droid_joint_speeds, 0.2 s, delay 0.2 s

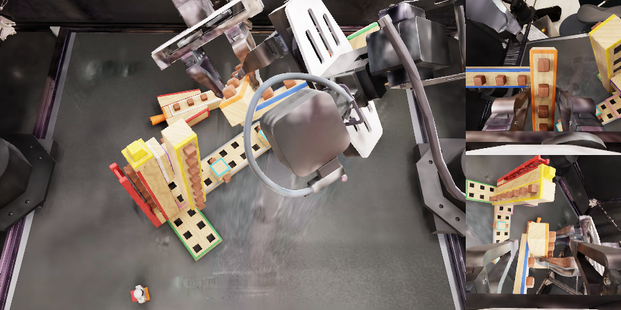R joints 17 -4 -13 -26 73 -33, -35 -25 392, 23 63 -75, 55 55 63, 61. L joints 21 6 -5 -47 70 -67, 24 -10 314, -56 -52 -64, -21 84 -50, 31. Camera -254 2 729, 41 0 -91, 1 -100 0

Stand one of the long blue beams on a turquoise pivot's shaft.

[0.01, -0.01, 0.01, 0.00, 0.00, 0.01, 0.10, 0.00, 0.00, 0.00, -0.01, 0.01, 0.00, 1.00]
